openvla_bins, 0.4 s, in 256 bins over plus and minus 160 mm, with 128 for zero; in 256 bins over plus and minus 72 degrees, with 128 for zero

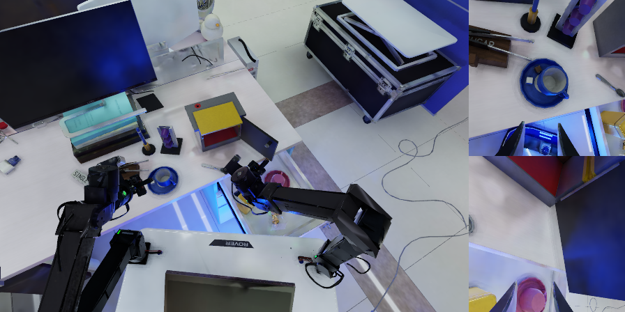R 51 44 883, -6 -42 90, 62 -72 -29, 28. L -296 87 740, 4 -17 98, 92 -37 -10, 28. Camera 873, 2 -50 -87

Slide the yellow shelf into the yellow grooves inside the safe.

86 78 111 172 121 102 82 128 128 128 128 128 128 83
